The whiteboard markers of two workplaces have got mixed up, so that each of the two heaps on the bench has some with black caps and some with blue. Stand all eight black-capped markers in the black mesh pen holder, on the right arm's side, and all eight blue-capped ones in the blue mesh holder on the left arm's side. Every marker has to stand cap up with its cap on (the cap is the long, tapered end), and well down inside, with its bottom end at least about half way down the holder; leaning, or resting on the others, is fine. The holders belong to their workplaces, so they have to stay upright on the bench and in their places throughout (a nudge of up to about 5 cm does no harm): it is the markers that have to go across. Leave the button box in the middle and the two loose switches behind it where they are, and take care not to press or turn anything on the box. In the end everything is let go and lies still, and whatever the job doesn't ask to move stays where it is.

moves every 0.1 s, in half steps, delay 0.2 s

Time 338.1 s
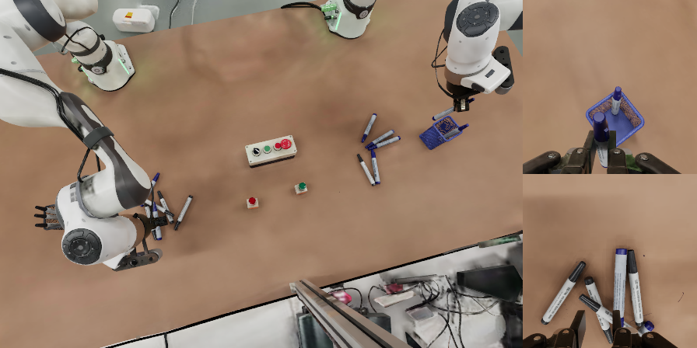C574 R417716269495598521403501476030e370610358 L658687360551586493489498401015e605574468

R493504493 L517500497498498496490
R491506492 L515500495
R493506493501502501500 L513498495497500494490
R493506493 L517498497
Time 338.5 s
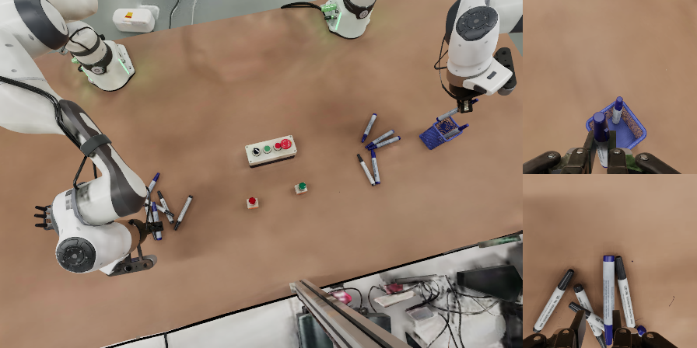C574 R414717266495598521402500478030e370613356 L661688360553584493490498401015e605575467

R494506495501502501500 L515498498
R498504496 L508500497
R500502500 L503498497
R503502503 L503498497
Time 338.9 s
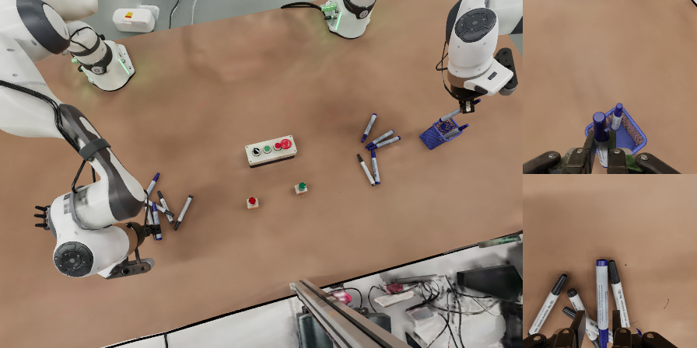C574 R412717265494598521402499480030e370615355 L663688360555583492490497401015e605575466

R503504503 L503496497
R503504503 L503496497
R503502503
hold
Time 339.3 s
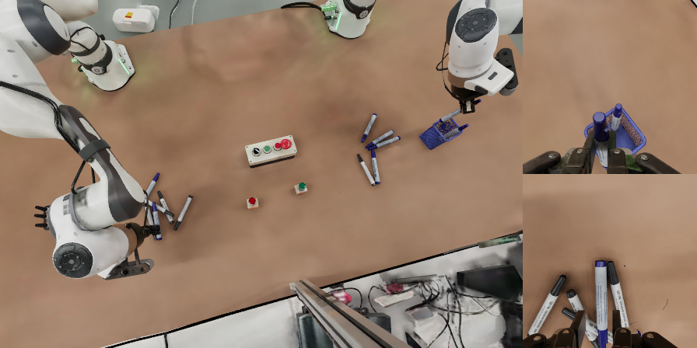C574 R412717264494597522402499480030e370615355 L664688360555583492490497401015e605575466

hold
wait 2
R500516503 L518504498498500487490
R500530506 L537508496498500479490
R499542507 L545516496496500475490
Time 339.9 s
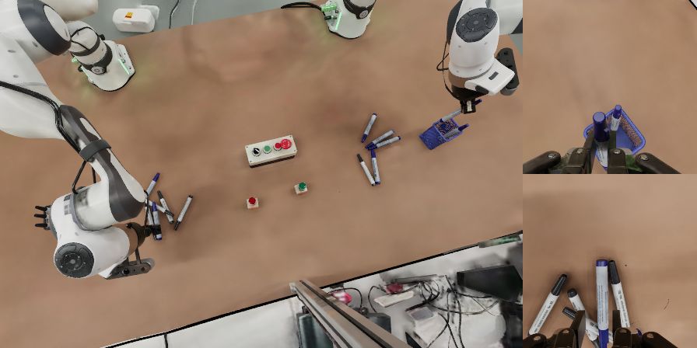C574 R413718265494597522402499480030e370615354 L664687359556582492490497401015e605575466

R500538506 L545514493496500477490
R500532506 L528528496498500485490
R500530506 L507550498
R497528506 L499562499
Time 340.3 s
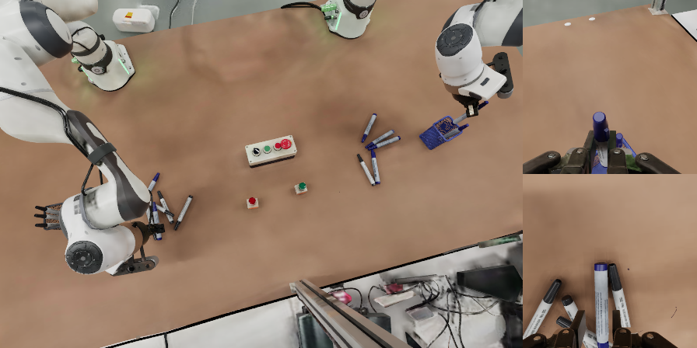C574 R412725266494597522402499480030e370617354 L673690359568572490489497401015e604577460

R499522504 L503552497
R499516501 L503536497
R499512501 L503528497
R500508500 L501516499
